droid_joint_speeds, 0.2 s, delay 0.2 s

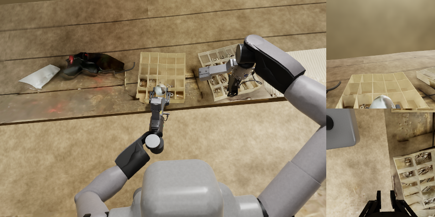R joints 125 42 -131 -85 38 38 74, 458 -249 172, 0 0 -100, 99 -14 0, 17. L joints -21 21 58 -93 -33 2 43, 546 24 64, 98 -18 -13, -18 -98 0, 51. Camera 2 44 1101, 40 -2 -92, -9 -100 -2

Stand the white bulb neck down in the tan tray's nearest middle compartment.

[0.00, 0.00, 0.00, 0.00, 0.00, 0.00, 0.00, 0.76, 0.01, 0.00, 0.01, 0.05, 0.01, -0.06, -0.03, 0.86]
